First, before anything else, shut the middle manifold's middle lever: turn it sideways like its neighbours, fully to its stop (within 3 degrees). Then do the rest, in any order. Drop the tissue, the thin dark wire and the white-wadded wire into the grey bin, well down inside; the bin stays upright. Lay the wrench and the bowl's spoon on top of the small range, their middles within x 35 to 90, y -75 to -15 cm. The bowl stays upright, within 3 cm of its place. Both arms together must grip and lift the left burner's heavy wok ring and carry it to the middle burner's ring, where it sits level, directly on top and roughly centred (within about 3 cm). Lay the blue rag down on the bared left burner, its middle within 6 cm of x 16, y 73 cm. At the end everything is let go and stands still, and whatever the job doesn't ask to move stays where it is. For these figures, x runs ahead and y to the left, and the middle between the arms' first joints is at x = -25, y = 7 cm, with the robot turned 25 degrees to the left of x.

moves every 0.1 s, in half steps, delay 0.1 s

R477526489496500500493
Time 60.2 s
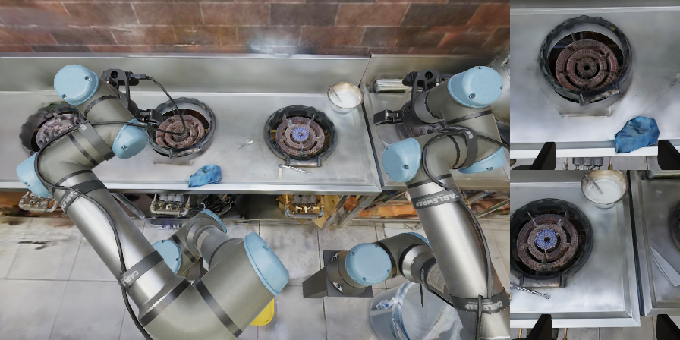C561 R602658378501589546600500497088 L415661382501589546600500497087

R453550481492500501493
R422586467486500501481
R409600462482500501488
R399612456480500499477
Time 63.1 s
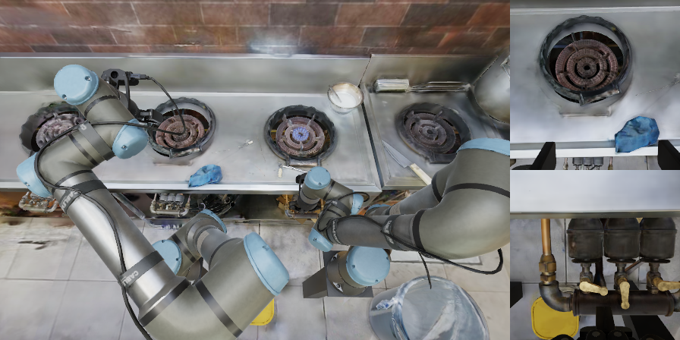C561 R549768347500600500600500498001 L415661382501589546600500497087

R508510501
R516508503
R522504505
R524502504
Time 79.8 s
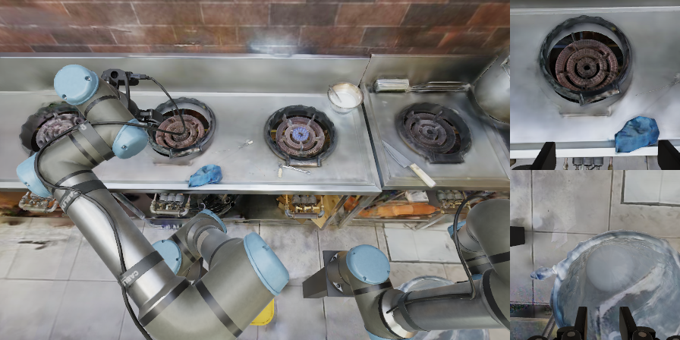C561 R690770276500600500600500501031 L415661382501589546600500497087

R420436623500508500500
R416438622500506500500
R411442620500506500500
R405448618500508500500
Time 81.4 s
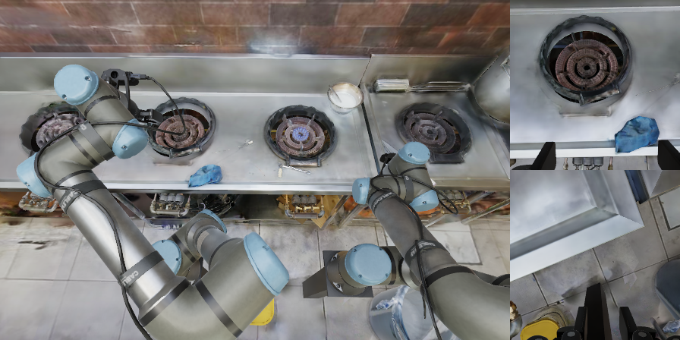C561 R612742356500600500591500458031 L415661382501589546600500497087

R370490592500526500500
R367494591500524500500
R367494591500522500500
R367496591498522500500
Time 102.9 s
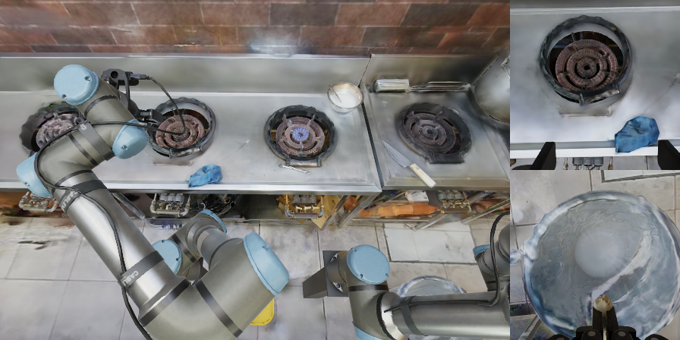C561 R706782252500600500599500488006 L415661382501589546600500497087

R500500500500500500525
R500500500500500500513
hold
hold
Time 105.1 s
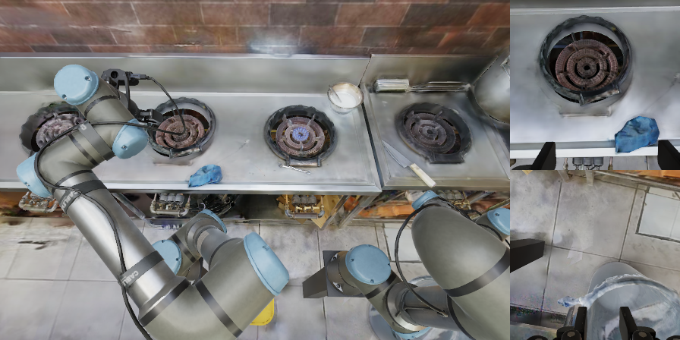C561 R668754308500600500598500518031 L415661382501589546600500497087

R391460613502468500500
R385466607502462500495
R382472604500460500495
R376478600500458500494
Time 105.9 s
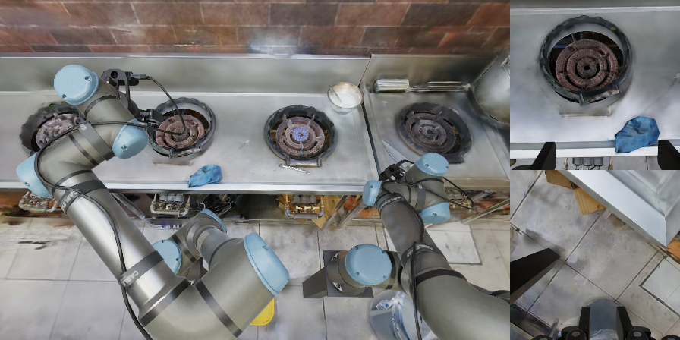C561 R622743349500600500577500563025 L415661382501589546600500497087

R370486594500456500500
R368488595500456500500
R368488593500454500500
R368490593500462500500
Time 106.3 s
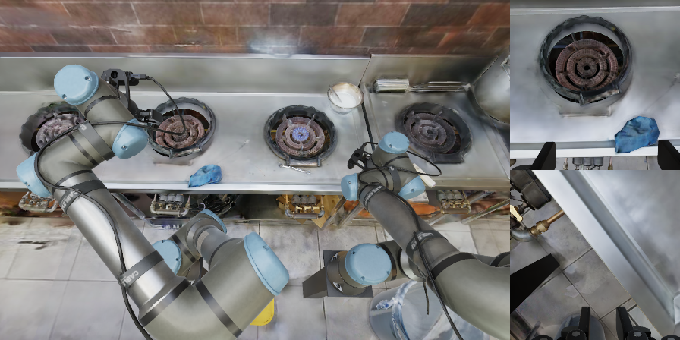C561 R598741366500600500557500582025 L415661382501589546600500497087

R368488593500470500500
R367492589500476500500
R365494589500474500500
R369510584500474500495
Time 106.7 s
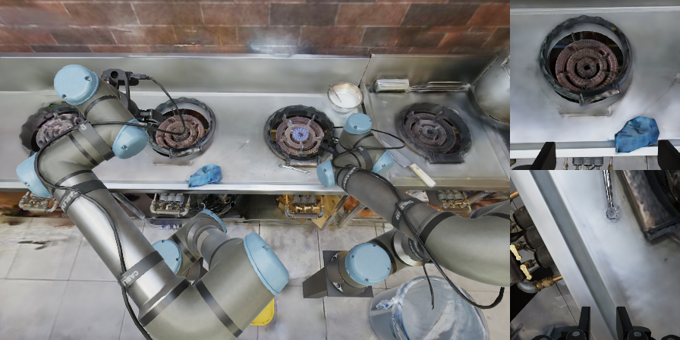C561 R577739380500600500542500591025 L415661382501589546600500497087

R371524584500476500495
R409548558500486500495
R442560538
R481544511
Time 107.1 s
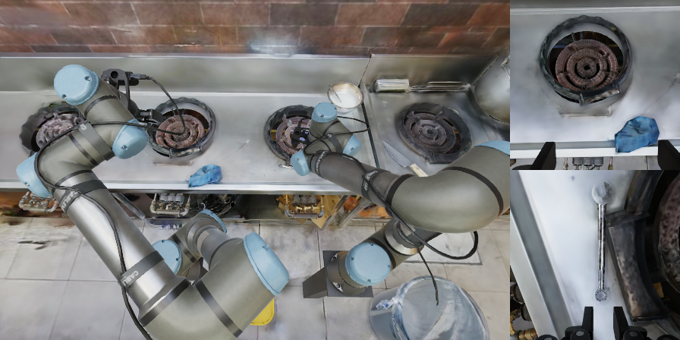C561 R556746394500600500531500595020 L415661382501589546600500497087

R490520505
hold
hold
R496524498
R492548495
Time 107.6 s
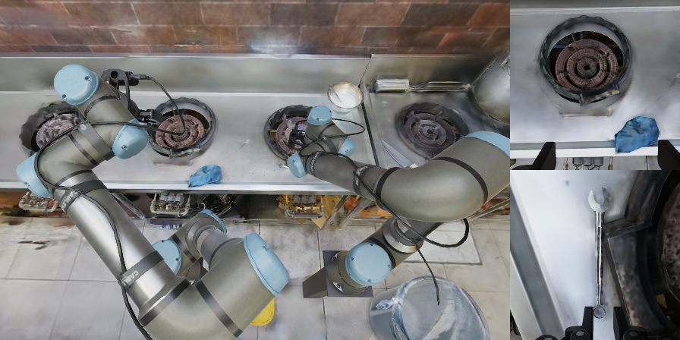C561 R555749395500600500531500595020 L415661382501589546600500497087

R492556495
R496544496
R498536500
R500538498
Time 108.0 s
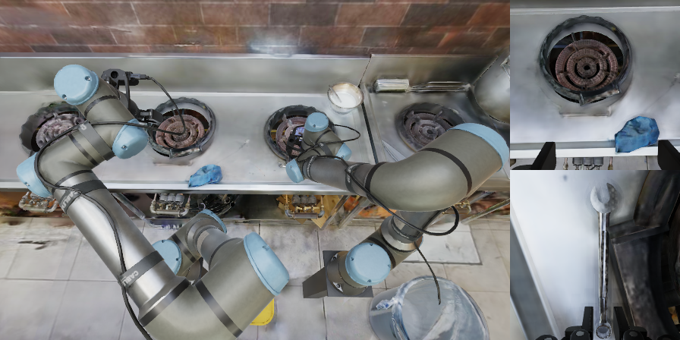C561 R553757394500600500531500595020 L415661382501589546600500497087

R500524498
R500510498
hold
hold
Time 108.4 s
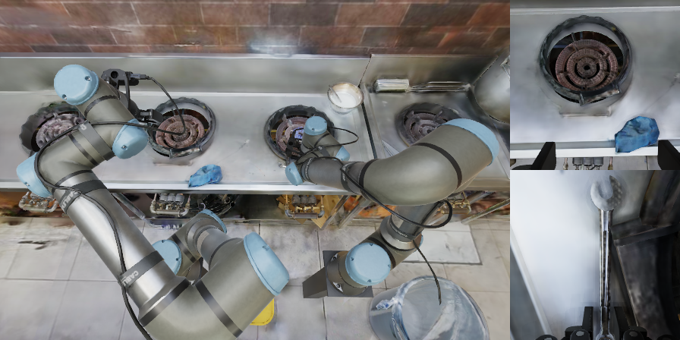C561 R553761394500600500531500595020 L415661382501589546600500497087

R500502500
R500504500
R500504502
R500506500
R500506500
R500506500
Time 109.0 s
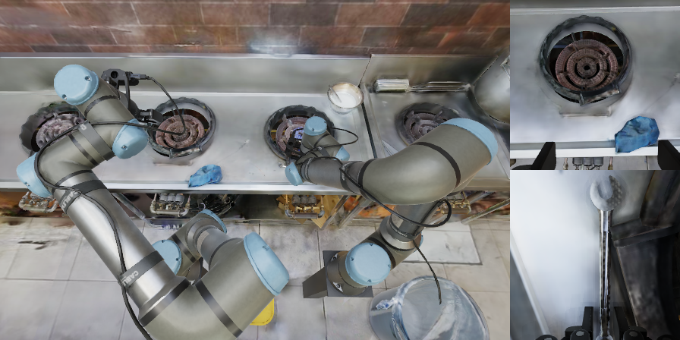C561 R553762394500600500531500595020 L415661382501589546600500497087

R500506500
R500506498
R500506500
R500500500
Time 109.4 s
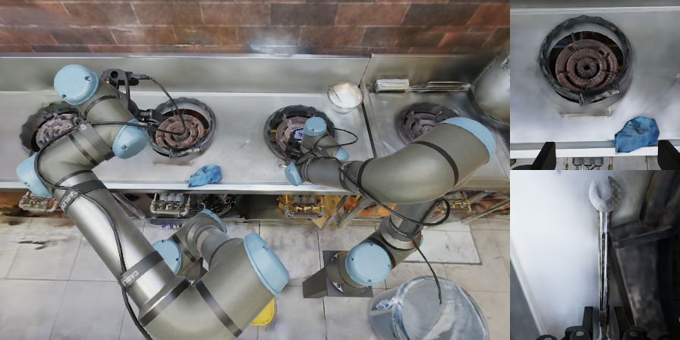C561 R553763395500600500531500595020 L415661382501589546600500497087

hold
hold
hold
hold
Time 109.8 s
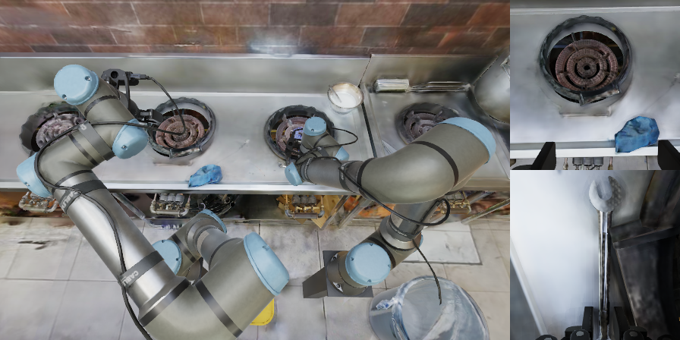C561 R553763394500600500531500595020 L415661382501589546600500497087

hold
R500498500
R500498500500500500480
R500500500500500500480
R500500502502500500481
R500500502502500500492
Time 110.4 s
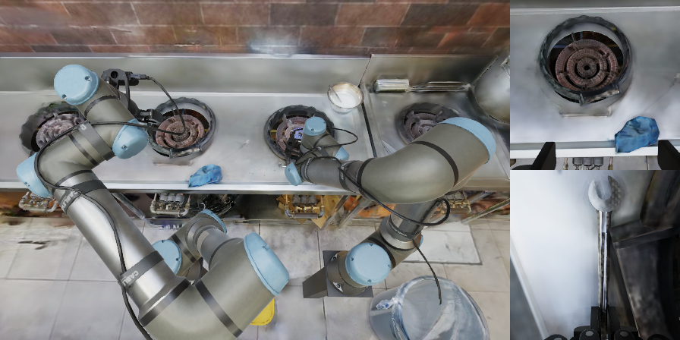C561 R553762395500600500531500595009 L415661382501589546600500497087

R500500500500500500492
R500500498500500500492
hold
hold
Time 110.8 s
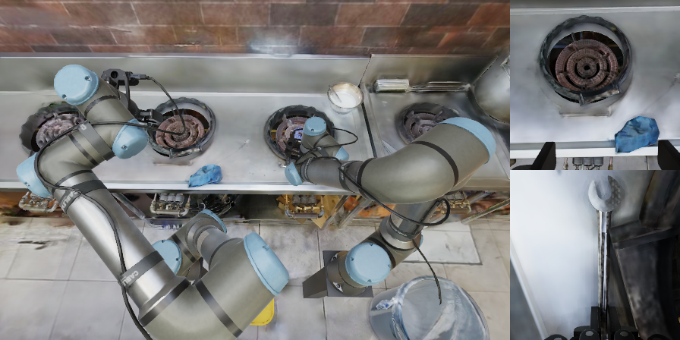C561 R553762394500600500531500595009 L415661382501589546600500497087

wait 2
R498498494
R495498488
R495490484
R495482484
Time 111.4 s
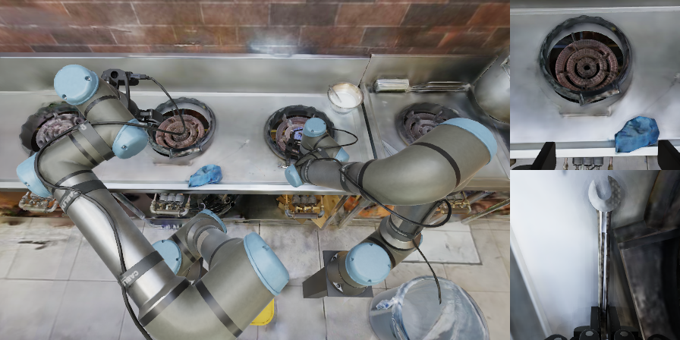C561 R553762393500600501531499595009 L415661382501589546600500497087

R497454488
R497434492
R498422498
R498428498
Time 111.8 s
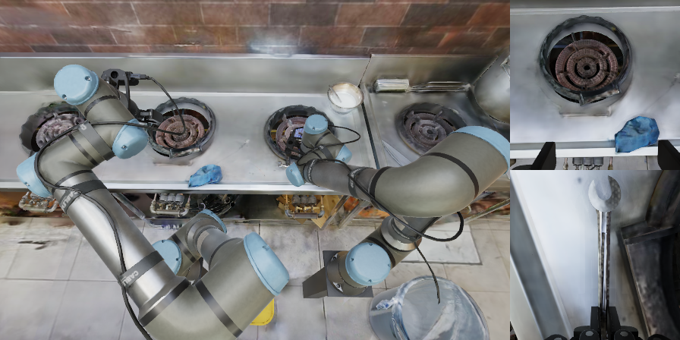C561 R552752391500600500531499595009 L415661382501589546600500497087

R498456498
R498480500
R500500500
hold
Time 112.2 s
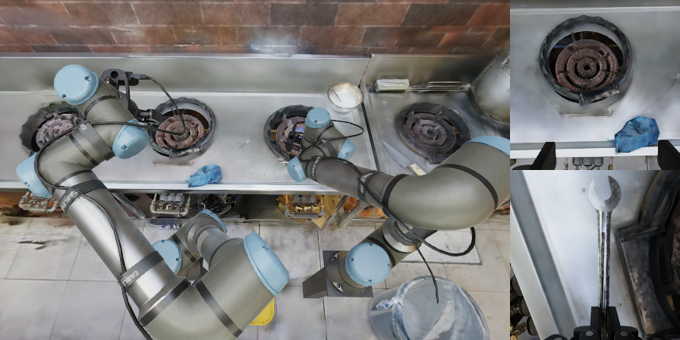C561 R552746391500600501531499595009 L415661382501589546600500497087

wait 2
R534500504500506500492
R569498508500510500492
R617494513500518500492
R637492513500520500492
R655492514498522500492
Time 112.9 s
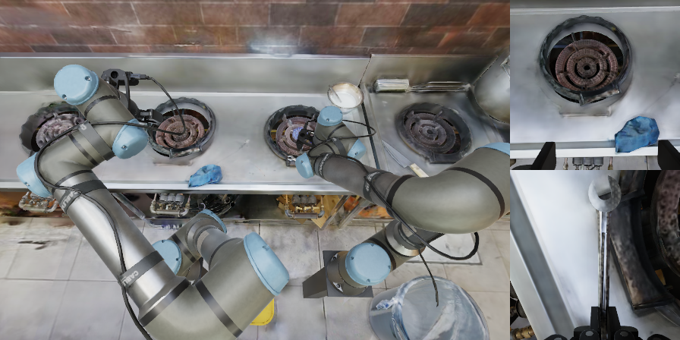C561 R566746393500600501538499593009 L415661382501589546600500497087

R653492514500522500492
R653492516500522502492
R653492516500522500492
R655492518500522500492
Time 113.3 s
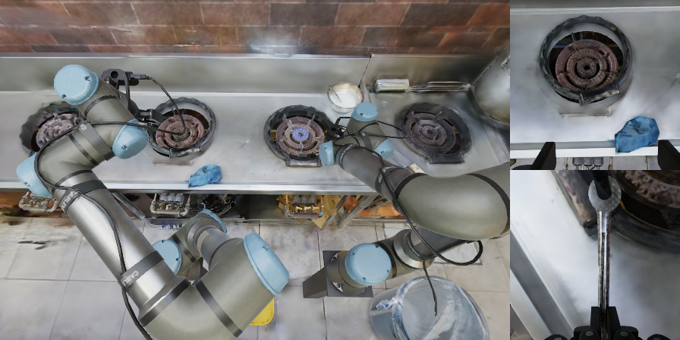C561 R594744395500600500550500586009 L415661382501589546600500497087

R653492516500522500492
R655494516500524500492
R653492516500522500492
R653492516500522500492
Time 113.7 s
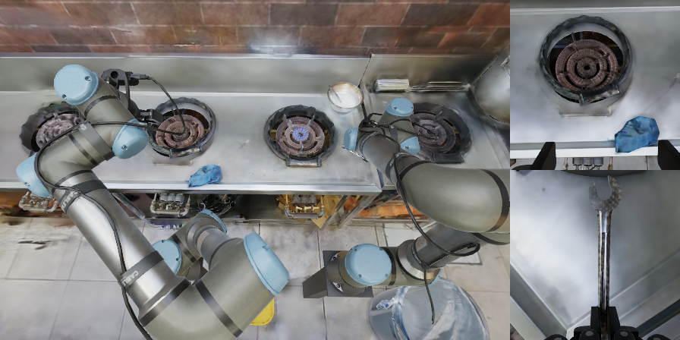C561 R626743399500600500564500577009 L415661382501589546600500497087

R655492516500522500492
R655494516498524500492
R655494516498522500492
R653494516500522500492
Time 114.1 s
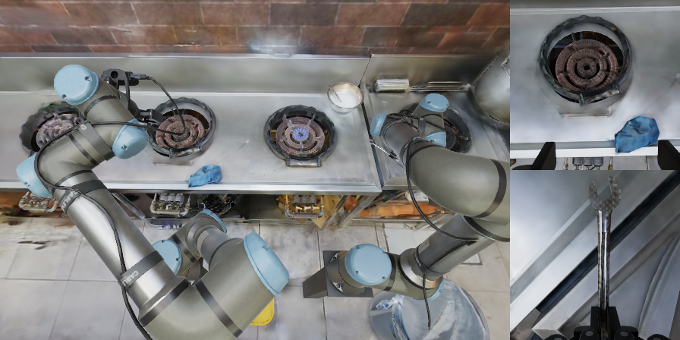C561 R650742401500600500573500569009 L415661382501589546600500497087

R653496516500524500492
R645522515500522500492
R637546513500518502492
R591574508500508502492
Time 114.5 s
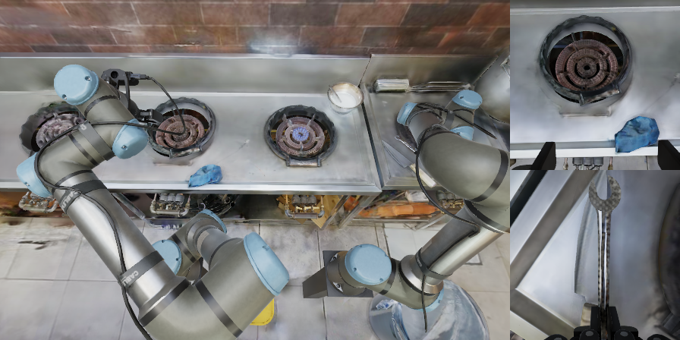C561 R678743404500600500582500558009 L415661382501589546600500497087

R551580507
R512570503
R506552500
R500538498
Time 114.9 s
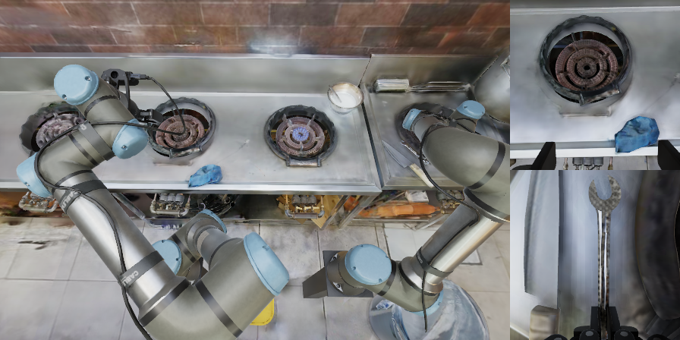C561 R687756405499600500583501556009 L415661382501589546600500497087

R500538498
R500524500
R500512500
hold
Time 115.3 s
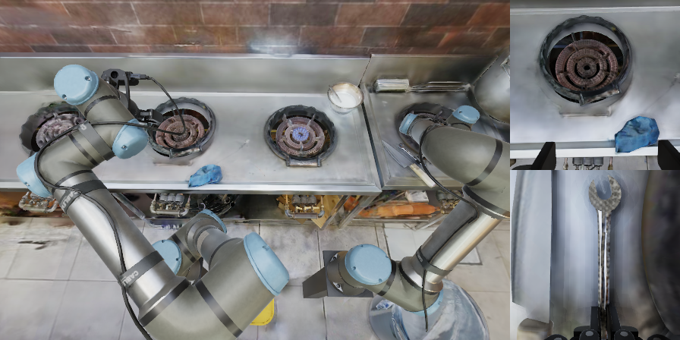C561 R687761405499600500583501556009 L415661382501589546600500497087

hold
R500500500500500500514
R500500500500500500511
R500500500500500500511
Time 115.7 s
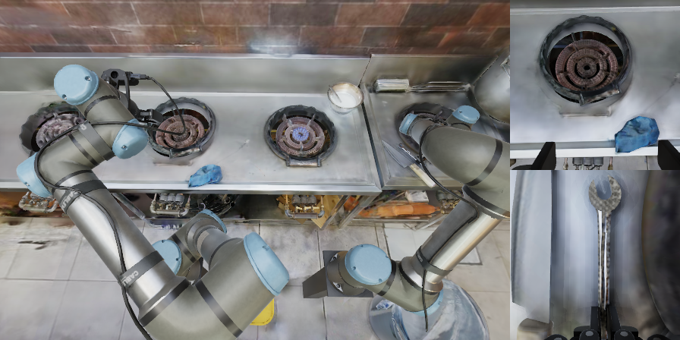C561 R687761405499600500583501556014 L415661382501589546600500497087

hold
hold
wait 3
R500462500
R500424500
